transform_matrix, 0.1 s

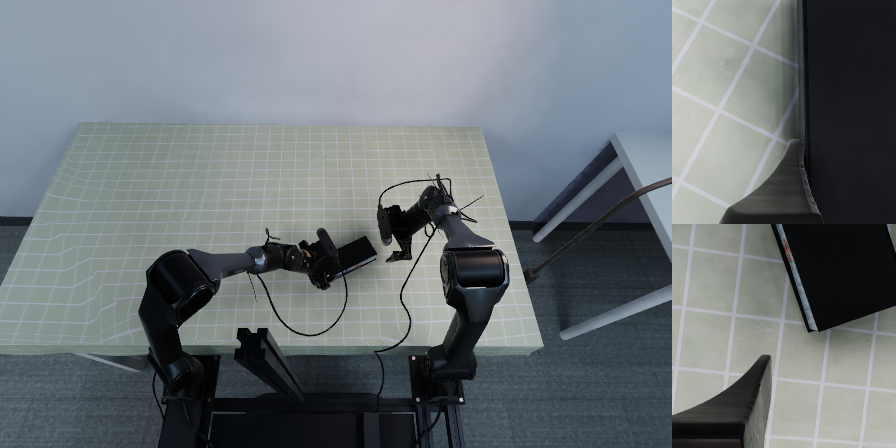R 330 -195 69, 0 38 -93, 99 14 6, 100. L 272 -32 24, 23 -46 -86, -89 -45 0, 66. Camera -122 -40 957, 50 -2 -87, 0 -100 2
right matrix: -0.153 0.988 0.003 0.330 0.916 0.141 0.376 -0.195 0.371 0.061 -0.927 0.069; gripper: 0.100
left matrix: 0.386 -0.892 0.233 0.272 -0.767 -0.451 -0.457 -0.032 0.513 -0.002 -0.859 0.024; gripper: 0.066

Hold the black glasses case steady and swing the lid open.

right matrix: -0.155 0.988 0.003 0.329 0.917 0.143 0.374 -0.195 0.369 0.061 -0.928 0.069
left matrix: 0.222 -0.967 0.127 0.282 -0.832 -0.256 -0.493 -0.029 0.509 0.004 -0.861 0.023; gripper: 0.061
